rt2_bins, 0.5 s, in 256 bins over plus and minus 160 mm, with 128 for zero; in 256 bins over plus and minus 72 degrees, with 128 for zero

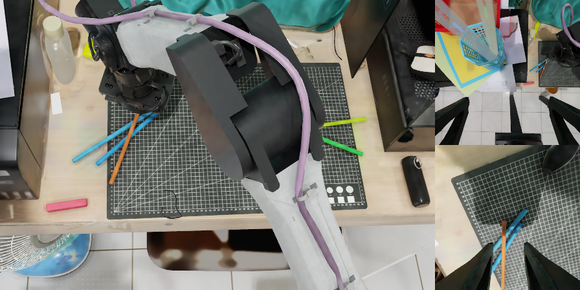R 422 19 73, 20 -6 -98, -29 -96 0, 35. L 272 268 452, 47 2 -88, 3 -100 -1, 90. Camera -2 -1 845, 40 -12 -91, -5 -99 11

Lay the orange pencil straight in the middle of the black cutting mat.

0 128 128 105 128 128 128 158 128 128 128 128 128 128 0
